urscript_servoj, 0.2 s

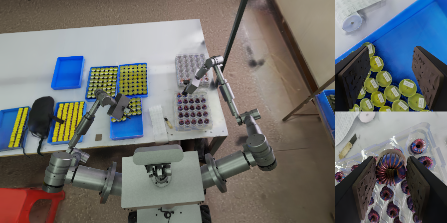R joints 145 -82 -88 -67 54 106 -36, 554 -189 172, -1 41 -91, 90 -39 -18, 29. L joints 53 95 -77 -96 -47 101 71, 448 192 124, 0 -40 -92, -85 49 -21, 43. Camera -180 -25 1315, 46 -2 -89, -9 -100 -2
servoj([2.5315, -1.4375, -1.5345, -1.1627, 0.9435, 1.8565, -0.6257]) # right
rq_move(159) # right
servoj([0.9196, 1.6516, -1.3409, -1.6820, -0.8192, 1.7695, 1.2476]) # left
rq_move(116) # left

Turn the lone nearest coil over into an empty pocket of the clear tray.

servoj([2.6517, -1.3981, -1.6834, -1.0531, 0.8583, 1.8854, -0.8186]) # right
rq_move(175) # right
servoj([0.8854, 1.6151, -1.2320, -1.6728, -0.7597, 1.8406, 1.2712]) # left
rq_move(118) # left
